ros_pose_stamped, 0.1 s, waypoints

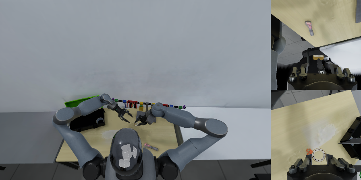R 352 -35 282, 5 56 -83, 42 74 52, 34. L 377 16 312, -40 -75 -53, 87 -49 4, 56. Camera -111 -51 1242, 68 2 -74, 0 -100 -3
right_pose: {position: {x: 0.3517, y: -0.0347, z: 0.2819}, orientation: {x: -0.211, y: -0.932, z: -0.290, w: 0.040}}
right_gripper: {position: 0.0341}
left_pose: {position: {x: 0.3768, y: 0.0156, z: 0.3124}, orientation: {x: 0.762, y: 0.431, z: -0.409, w: 0.258}}
left_gripper: {position: 0.0559}

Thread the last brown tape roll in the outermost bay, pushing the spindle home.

right_pose: {position: {x: 0.3531, y: -0.0344, z: 0.2837}, orientation: {x: -0.211, y: -0.934, z: -0.285, w: 0.041}}
right_gripper: {position: 0.0000}
left_pose: {position: {x: 0.3769, y: 0.0155, z: 0.3124}, orientation: {x: 0.761, y: 0.434, z: -0.407, w: 0.258}}
left_gripper: {position: 0.0556}
